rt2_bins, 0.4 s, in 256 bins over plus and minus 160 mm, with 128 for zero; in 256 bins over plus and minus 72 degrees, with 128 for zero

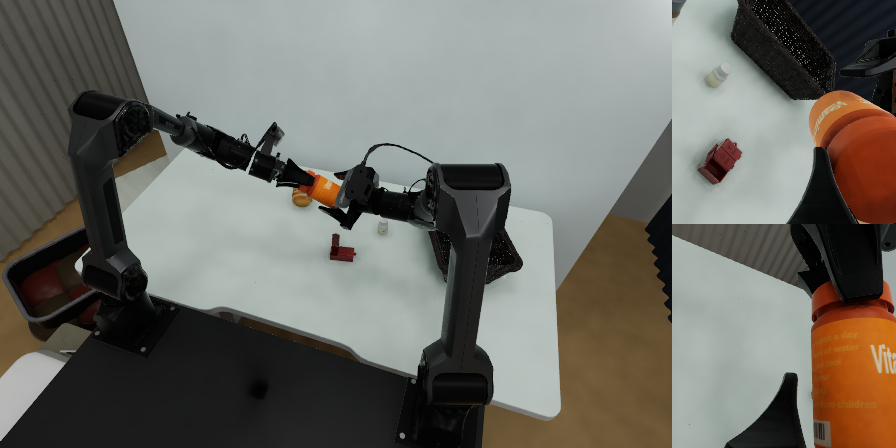R 363 13 233, 27 92 -30, 88 -11 45, 79. L 361 75 252, 22 -89 -39, -54 -44 71, 53. Camera -296 -210 846, 67 22 -72, 31 -95 1

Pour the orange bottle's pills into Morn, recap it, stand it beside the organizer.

0 129 130 126 128 128 128 50 128 128 128 128 128 128 134
